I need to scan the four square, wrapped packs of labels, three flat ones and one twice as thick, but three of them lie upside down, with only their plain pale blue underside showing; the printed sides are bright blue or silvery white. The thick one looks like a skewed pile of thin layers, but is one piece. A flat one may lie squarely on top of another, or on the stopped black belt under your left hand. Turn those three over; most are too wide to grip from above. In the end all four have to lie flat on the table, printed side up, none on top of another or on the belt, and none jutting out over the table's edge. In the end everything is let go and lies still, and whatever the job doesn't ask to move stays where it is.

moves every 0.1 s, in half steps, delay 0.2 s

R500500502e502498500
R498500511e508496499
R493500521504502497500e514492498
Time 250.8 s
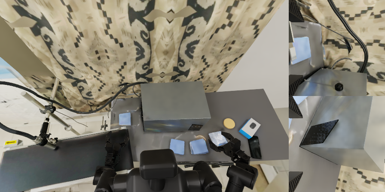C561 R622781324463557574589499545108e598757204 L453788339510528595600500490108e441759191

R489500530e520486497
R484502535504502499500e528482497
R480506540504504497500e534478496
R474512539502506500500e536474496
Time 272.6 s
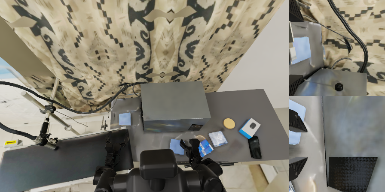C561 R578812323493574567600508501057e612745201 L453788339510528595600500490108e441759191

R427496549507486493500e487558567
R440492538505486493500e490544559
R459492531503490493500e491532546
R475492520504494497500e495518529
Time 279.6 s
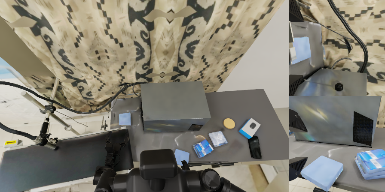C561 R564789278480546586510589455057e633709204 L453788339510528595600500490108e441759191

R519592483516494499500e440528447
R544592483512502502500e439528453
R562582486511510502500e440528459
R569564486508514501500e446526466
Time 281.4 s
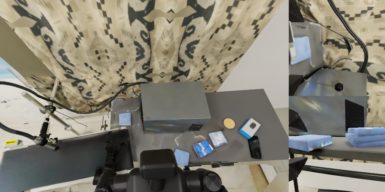C561 R575819276480522596504598479057e610724188 L453788339510528595600500490108e441759191

R494498527
R494498527
R494498527
R498490512502500500484
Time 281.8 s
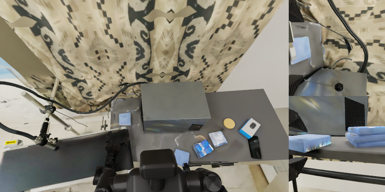C561 R574820280480522596504598478057e610726188 L453788339510528595600500490108e441759191

R500484502502500500484
R501482494500500500473
R503480491500498500481
R503480491500498500473
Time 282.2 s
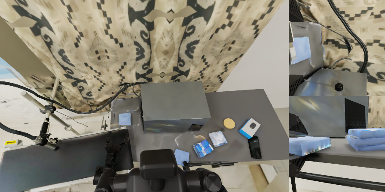C561 R573818283480521596503598479042e610726189 L453788339510528595600500490108e441759191

R503480493500500500481
R501466508495494497486
R501450520489486494489
R503446530487480494490
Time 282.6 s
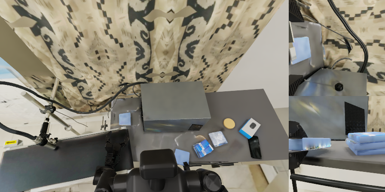C561 R574814281479523595504597478023e612721189 L453788339510528595600500490108e441759191

R503452532483476495490
R502456534483476493490
R500456535483476493490
R502456534483476493490
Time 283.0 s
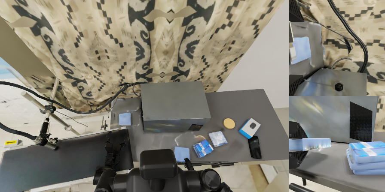C561 R575806287468535588512594468021e625709196 L453788339510528595600500490108e441759191

R500456536483474493490
R497472521508464460490
R495486507537452429490
R497500496544452422490
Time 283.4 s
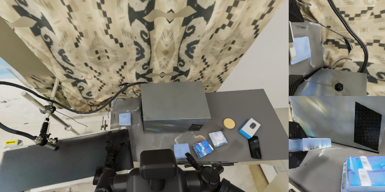C561 R575798294457547577528588462021e635696207 L453788339510528595600500490108e441759191

R502502500546452421490
R502502502548452421490
R505502503546454421490
R507500505546454421490
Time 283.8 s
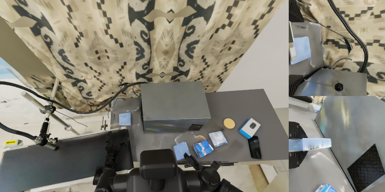C561 R574797294456548576579560508021e634698205 L453788339510528595600500490108e441759191

R507500505547452419490
R507500505547452419490
R507498507546452421490
R507496507548454421490
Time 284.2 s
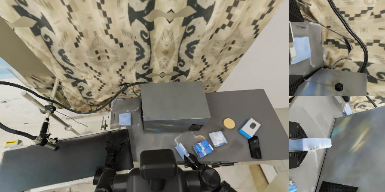C561 R574798293456548576586497551021e629701199 L453788339510528595600500490108e441759191

R507496507547454419490
R503496508548452421490
R504492510548452421490
R504492510548452421490
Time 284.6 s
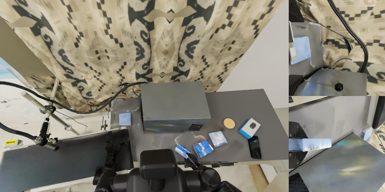C561 R575798293457548576542436564021e625702195 L453788339510528595600500490108e441759191

R501490508548452421490
R501492508527474457490
R501492508507496493490
R499496504
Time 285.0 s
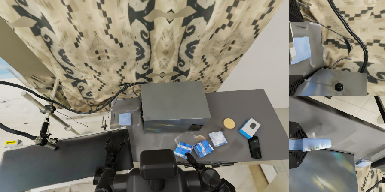C561 R575798294457548577479412543021e622701192 L453788339510528595600500490108e441759191

R498496502
R498496502
R498496502
R498496502
R498496502
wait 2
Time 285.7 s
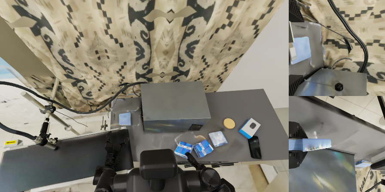C561 R575797294457547577477412542021e621702192 L453788339510528595600500490108e441759191

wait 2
R499508508502494500490
R501518516502488502490
R504522522504486501490
R504520522504488501490
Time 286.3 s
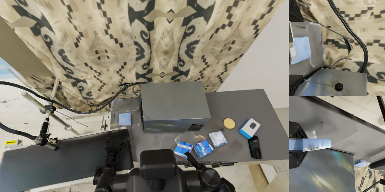C561 R575798295455546576477411540021e623703193 L453788339510528595600500490108e441759191

R504520522502488502490
R504522522502486502490
R504522524504486501490
R504522524504486501490
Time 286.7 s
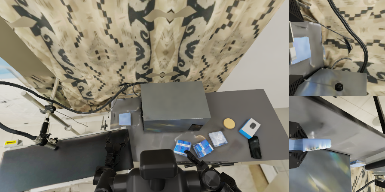C561 R575802299447544572475410536021e630709200 L453788339510528595600500490108e441759191

R500522512502492500490
R501524504
R498524500493500495516
R499522504488500492516
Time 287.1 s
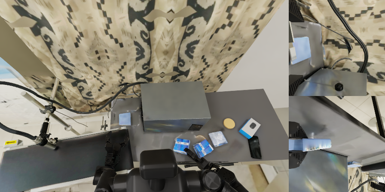C561 R575806303442542569473409532021e634714207 L453788339510528595600500490108e441759191

R495518507488500490522
R497520507490500488514
R497518507490500489518
R497518505488500490513
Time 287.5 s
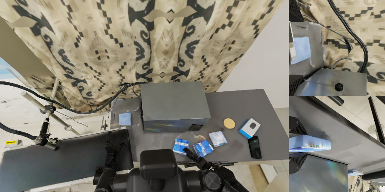C561 R575811303445551566467414539040e635715208 L453788339510528595600500490108e441759191

R502512498488500492509
R507506491491500493500
R513506484492500491500
R517506481492500491500
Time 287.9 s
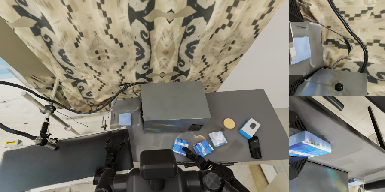C561 R575814303448559562462420546055e636715209 L453788339510528595600500490108e441759191

R519506479491500493500
R519506479491500493500
R517466481500500498500
R513426484507500505500
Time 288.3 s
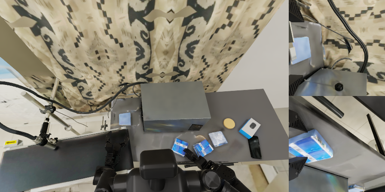C561 R578814300451565558458424550055e635710208 L453788339510528595600500490108e441759191

R517412483509502507500
R519414483509502507500
R516452487
R511490492
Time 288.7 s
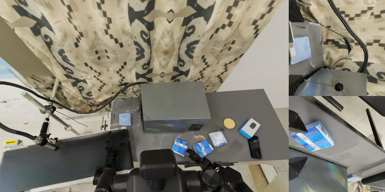C561 R580799297448559562462420545055e632701202 L453788339510528595600500490108e441759191

R503502495
R502504498
R502504498
R504504497
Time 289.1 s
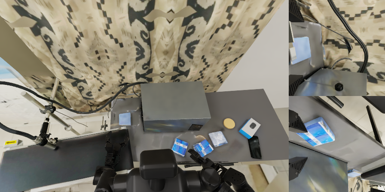C561 R581795296448558562462419545055e629696200 L453788339510528595600500490108e441759192

R504504497
R502504498
R502504498
R504504497
R504504497
R502504498
R502504498
R504504497
R504504497
R502504498
R502504498
R504504497
R504504497
R502504498
R502504498
R504504497
R504504497
R502504498
R502504498
R504504497 L501500506e497504505
R504504497 L501498520499496494500e487514518
R502504498 L503498540500494486500e474526537
R502504498 L509498555497494484500e463534555
R504504497 L513502565493492483500e453538573
R504504497 L520502572491494483500e448538588
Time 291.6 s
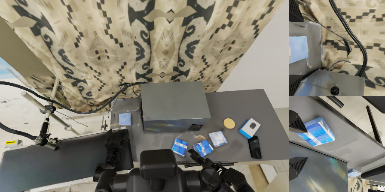C561 R581795296448558562462419545055e629696200 L453788344508529595600493494108e437762197

R504504497 L524508573486496488500e443534599
R502504498 L526512569481498495500e439524608
R502504498 L524510561480500501500e437512610
R502502498 L516508550479502508500e439500608
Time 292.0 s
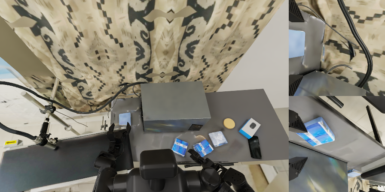C561 R581795296448558562462419545055e629696200 L457790357506538592598481501108e427768214

R502502498 L507508539478504514500e444488601
R502502498 L493502530481502517500e448480592
R502502498 L483498521483502519500e456476576
L480496515487502518500e464476563
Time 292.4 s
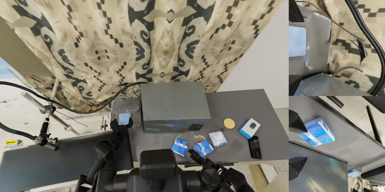C561 R581795296448558562463419545055e629696200 L459793366504554584599487503108e415768235

L480494512490500516500e473478545
L487498506493500509500e484486527
L494498503e494494511
hold
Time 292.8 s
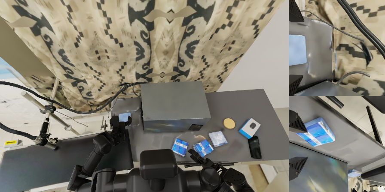C561 R581795296448558562462419545055e629696200 L455793368498561579600499504108e408764246

hold
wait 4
L507514505496500499500e500500512
L521546517485502496500e501496540
L531580529475502494500e502490573
